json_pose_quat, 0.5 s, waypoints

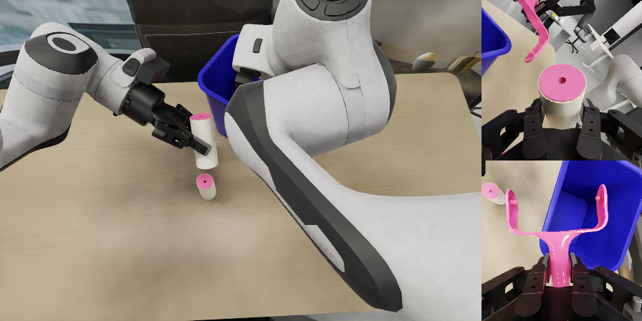R 513 -123 333, 27 1 -96, 92 -29 25, 21. L 440 24 303, -46 -81 -35, -73 12 68, 40. Camera 174 -38 862, 37 -1 -93, -3 -100 0
{"right": {"position": [0.513, -0.123, 0.333], "rotation": [0.074, 0.796, 0.590, 0.113], "gripper": 0.021}, "left": {"position": [0.440, 0.024, 0.303], "rotation": [0.564, 0.660, -0.491, 0.069], "gripper": 0.040}}

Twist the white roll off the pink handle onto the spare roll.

{"right": {"position": [0.615, -0.100, 0.300], "rotation": [0.007, 0.884, 0.467, 0.007], "gripper": 0.000}, "left": {"position": [0.429, 0.041, 0.227], "rotation": [0.447, 0.599, -0.619, 0.243], "gripper": 0.000}}
